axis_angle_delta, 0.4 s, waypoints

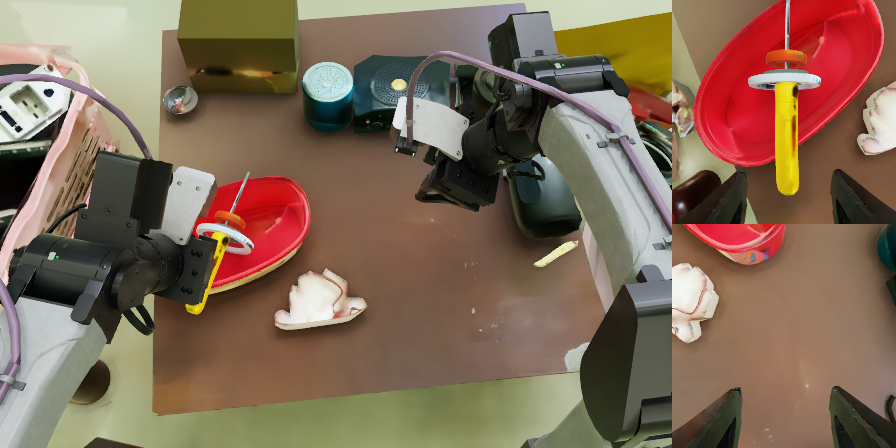R 349 -109 172, 11 48 -87, 97 -25 -1, 45. L 249 170 170, 42 -13 -90, -29 -96 0, 42. Camera -12 6 852, 40 0 -92, 0 -100 1

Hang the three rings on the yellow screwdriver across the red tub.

done
